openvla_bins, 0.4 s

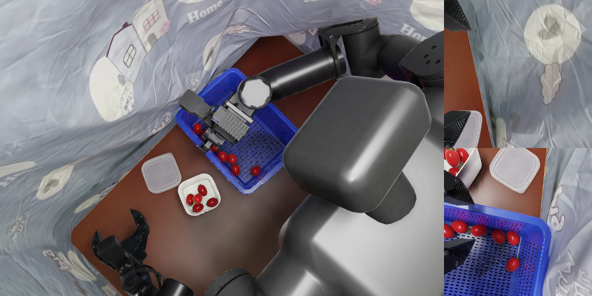R -36 -25 1150, -20 15 97, 58 -78 24, 48. L -301 197 1081, -44 -54 72, 84 -53 11, 103. Camera 1273, 0 -22 -98

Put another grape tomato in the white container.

135 94 137 135 130 138 121 128 128 128 128 128 128 255
